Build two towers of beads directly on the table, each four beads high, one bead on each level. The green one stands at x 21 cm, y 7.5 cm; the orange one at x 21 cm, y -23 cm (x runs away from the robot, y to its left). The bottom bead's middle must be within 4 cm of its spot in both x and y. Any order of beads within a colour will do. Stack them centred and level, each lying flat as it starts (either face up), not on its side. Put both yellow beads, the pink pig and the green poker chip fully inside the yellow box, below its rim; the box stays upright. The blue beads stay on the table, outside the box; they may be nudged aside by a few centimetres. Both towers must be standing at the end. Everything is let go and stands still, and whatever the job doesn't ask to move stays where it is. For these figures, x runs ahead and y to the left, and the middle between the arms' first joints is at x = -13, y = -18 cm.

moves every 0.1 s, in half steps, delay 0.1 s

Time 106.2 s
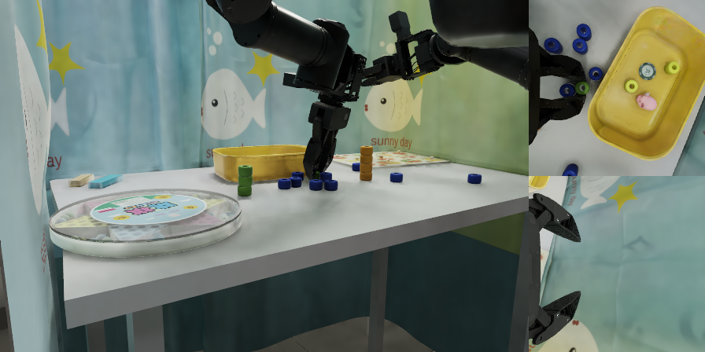C510 R558496568440530574578500563092e642487448 L525548488481597517564500577026e485462411

L495462490500506500493
L478450479502514501490
L466450467500522500490e442448473
L454462457500522500490e437442461
L451472455502522501490
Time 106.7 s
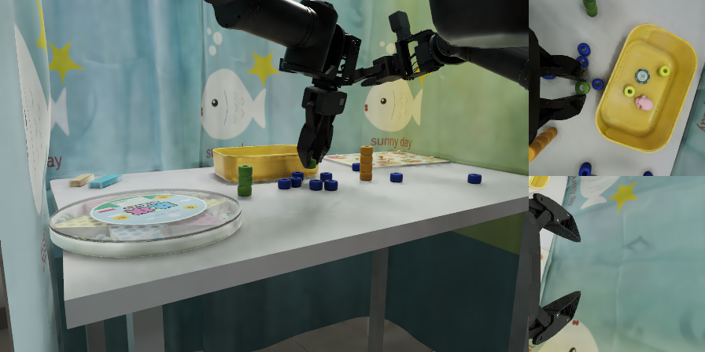C510 R558496568440530574578500563092e642487448 L519538481484597519574499567026e477455405

L451482446499522502490
L451484446499522502490
L452484449500522500490
L450484447500522500490
L449482449499522502490
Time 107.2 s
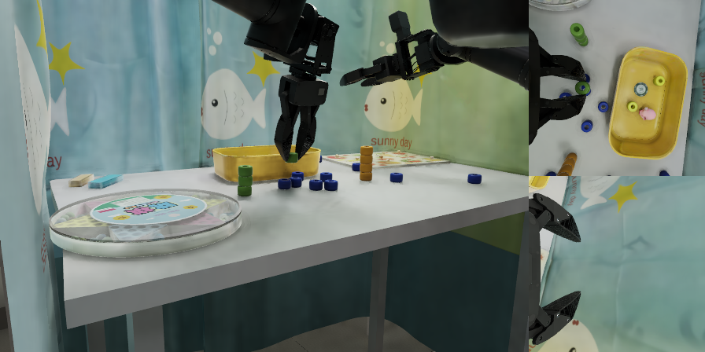C510 R558496568440530574578500563092e642487448 L507534467488597522588500548026e466443390

L450482447499522502490
L451482450500522500490
L450484447500522500490
L454484452500520500490
L462486459498516499490
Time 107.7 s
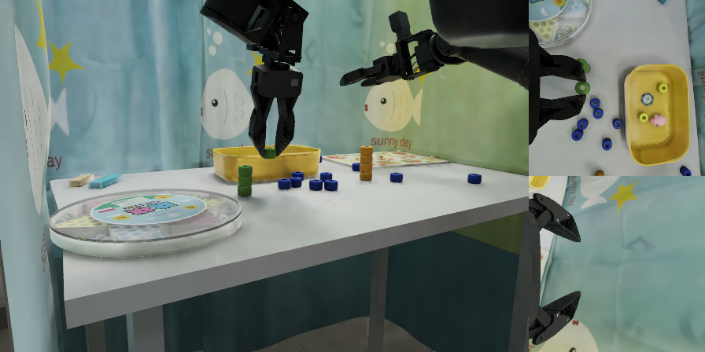C510 R558496568440530574578500563092e642487448 L496531456492597524595500530026e462434377

L470488469500512500490
L475492475500508500490
L482494479500508500490
L485494486500506500490
L489494488500504500490
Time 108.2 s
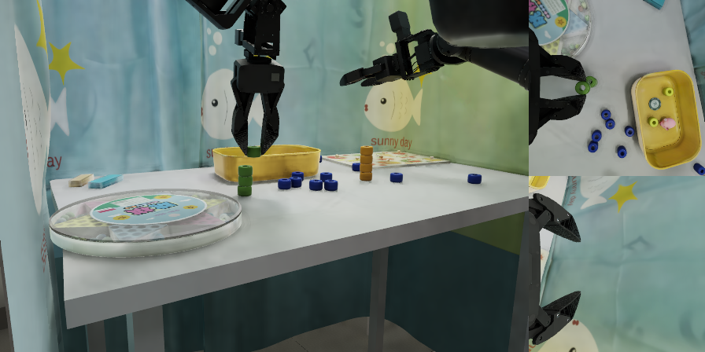C510 R558496568440530574578500563092e642487448 L490529450494597524598501521026e461429370

L492496490500504500490
L495498492
L494498494501502498490
L494500494
L493500493500502500490
